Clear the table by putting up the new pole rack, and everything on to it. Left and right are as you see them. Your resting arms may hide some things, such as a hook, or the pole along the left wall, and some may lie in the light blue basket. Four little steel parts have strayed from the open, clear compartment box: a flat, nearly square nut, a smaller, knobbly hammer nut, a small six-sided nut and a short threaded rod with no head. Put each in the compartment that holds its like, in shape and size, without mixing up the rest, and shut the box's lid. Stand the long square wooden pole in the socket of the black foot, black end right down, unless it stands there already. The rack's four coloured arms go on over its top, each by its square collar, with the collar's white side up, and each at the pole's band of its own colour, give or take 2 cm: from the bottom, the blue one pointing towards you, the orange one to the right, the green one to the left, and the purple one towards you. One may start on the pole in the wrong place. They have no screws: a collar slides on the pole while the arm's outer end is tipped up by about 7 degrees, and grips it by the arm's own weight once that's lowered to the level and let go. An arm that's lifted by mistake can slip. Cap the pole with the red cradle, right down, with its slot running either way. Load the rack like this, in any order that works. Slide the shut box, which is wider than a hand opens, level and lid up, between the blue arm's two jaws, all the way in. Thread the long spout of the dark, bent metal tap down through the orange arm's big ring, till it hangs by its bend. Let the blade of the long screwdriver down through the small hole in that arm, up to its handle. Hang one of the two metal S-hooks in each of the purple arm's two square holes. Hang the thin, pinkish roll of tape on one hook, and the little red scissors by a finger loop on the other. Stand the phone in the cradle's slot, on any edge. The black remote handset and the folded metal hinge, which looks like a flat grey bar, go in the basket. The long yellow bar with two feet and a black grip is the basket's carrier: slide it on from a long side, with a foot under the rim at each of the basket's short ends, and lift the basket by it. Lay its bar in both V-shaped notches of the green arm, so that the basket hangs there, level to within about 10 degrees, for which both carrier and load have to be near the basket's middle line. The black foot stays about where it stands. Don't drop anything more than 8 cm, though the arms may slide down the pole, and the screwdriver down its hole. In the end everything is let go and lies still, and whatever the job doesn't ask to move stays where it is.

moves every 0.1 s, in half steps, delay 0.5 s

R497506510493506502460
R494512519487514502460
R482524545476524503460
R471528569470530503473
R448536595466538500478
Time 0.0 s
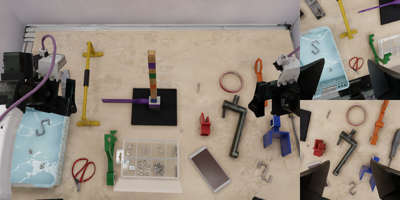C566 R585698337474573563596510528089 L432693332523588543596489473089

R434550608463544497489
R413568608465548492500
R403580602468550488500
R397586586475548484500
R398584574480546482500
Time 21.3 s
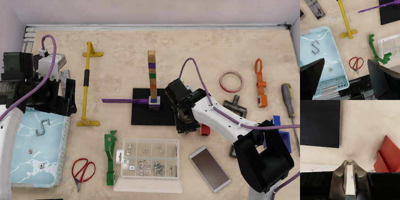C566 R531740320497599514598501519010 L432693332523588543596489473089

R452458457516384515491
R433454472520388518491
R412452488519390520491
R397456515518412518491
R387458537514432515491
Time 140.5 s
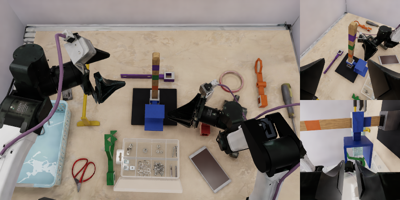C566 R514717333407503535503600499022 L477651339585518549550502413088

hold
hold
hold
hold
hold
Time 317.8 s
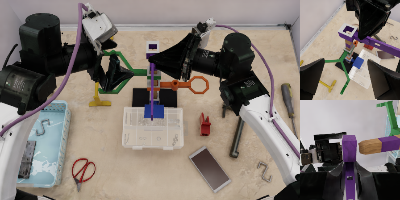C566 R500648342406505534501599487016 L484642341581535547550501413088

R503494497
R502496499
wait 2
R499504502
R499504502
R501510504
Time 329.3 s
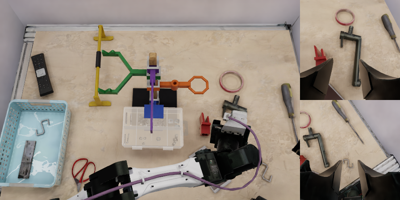C566 R605684299540567563584500446034 L559717319522538590597488481053

L463514499509490513500
L465512500509490513500
L466510500509492513500
L468510501508492515500
L471510500506494514500
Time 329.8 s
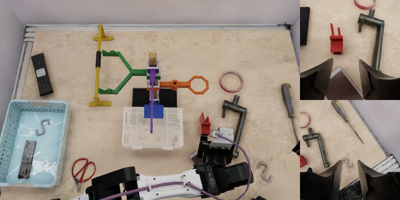C566 R605684299540567563584500446034 L550727315512539592599495489053

L479504500505494510500
L487504500505496506500
L494504500
L498504501
hold
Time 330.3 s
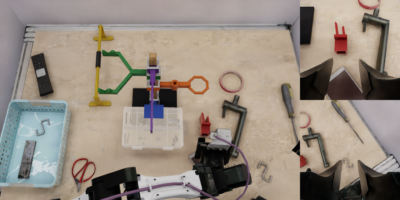C566 R606684299540567563584500446034 L548728315508537593600499492053

L502504501
L502504501
L502504501
L502504501
L504502501
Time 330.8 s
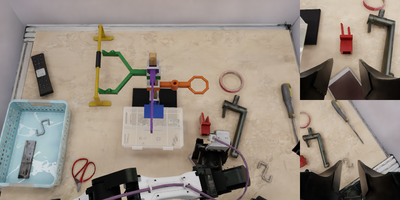C566 R606684299540567563584500446034 L546728315505535594600502494053

L504502501
L504502501
L504502501
L508506509
L512510516499504498500
L510518528
L511522534
L508528544
L507532548
L508532544
L509530540
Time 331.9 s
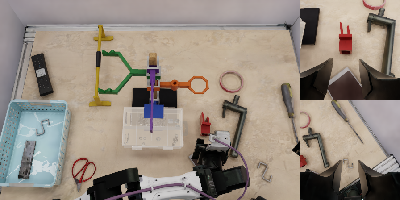C566 R606684299540567563584500446034 L547730316506534594600501493053

L509526534498504499500
L505524531
L506516521
L507508512
L508500507
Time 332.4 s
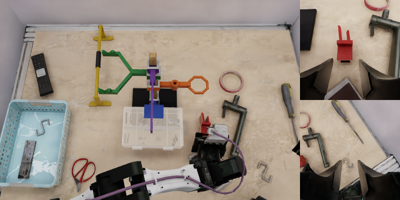C566 R606684299540567563584500446034 L546735324505534594600501494053

L507500504
L505500504
L505500504
L503500503
hold
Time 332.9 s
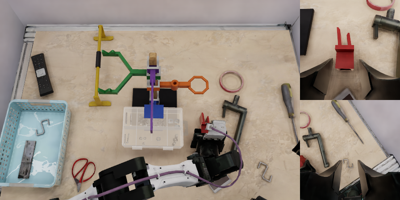C566 R606684299540567563584500446034 L546738327505533594600502494053

hold
hold
L500496500
L500496500
L500494500
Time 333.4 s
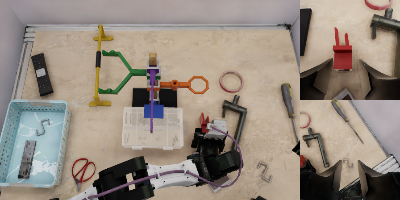C566 R606684299540567563584500446034 L547739327507535594600501492053

L502494501
L502494501500500500460
L502494501500500500460
L502494501500500500460
L502494501500500500470
L500494500500500500470
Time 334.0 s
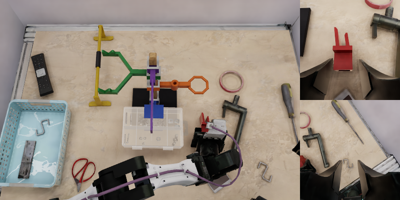C566 R606684299541567563584500446034 L547739327507535593600501492053

L500494500500500500470
L502494501
L500494500
L502494501
L500494500
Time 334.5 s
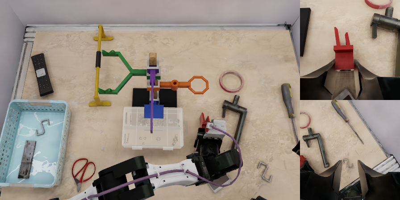C566 R606684299541567563584500446034 L547739327507535593600502492031

L500496500
L502494501
L502496501
L502496501
L502496501
L502496501
L502496501
L502496501
L502496501
R489496509508502507540 L500486500
R480494517516502515540 L498474499499500502490
R459486532533502531538 L505446491496502499490
R444482542544502542510 L513416485495506494490
R415472548556496558506 L543386452490518476490
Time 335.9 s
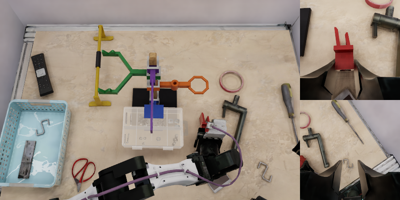C566 R606684299541567563584500446034 L547739327507535593600502492031

R397468551562492573500 L571366423487528459490
R382458546562484587500 L588360388482540449490
R373446541559478595500 L601366359477548443490
R372432537556468600500 L593376342474552446490
R378426537551462601500 L579388340473552450490
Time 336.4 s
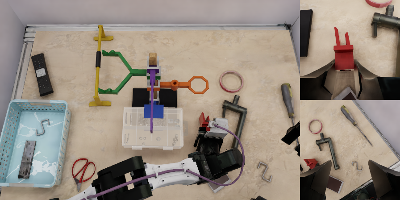C566 R600680304533559573581522446082 L547734327508538592599504490031

R385420535542452602500 L558398342472550454490
R392414532537446601500 L541404343471550458490
R401416525528438596500 L509400371477536466490
R411426519519434591500 L486388400481522471490
R417448525506436579500 L444380471493490483490
